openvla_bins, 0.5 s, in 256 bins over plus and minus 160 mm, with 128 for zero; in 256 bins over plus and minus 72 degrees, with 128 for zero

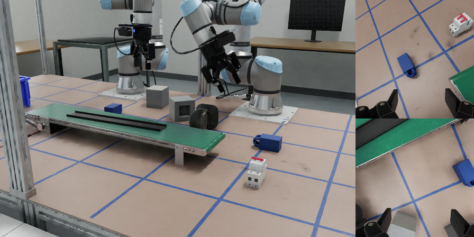R -144 -202 1484, -3 96 27, -59 -23 77, 88. L 178 -108 1241, 45 89 7, -78 42 -46, 75. Camera 505, 0 -95 -32

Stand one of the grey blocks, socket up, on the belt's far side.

205 167 160 130 148 132 255 128 128 128 128 128 129 216
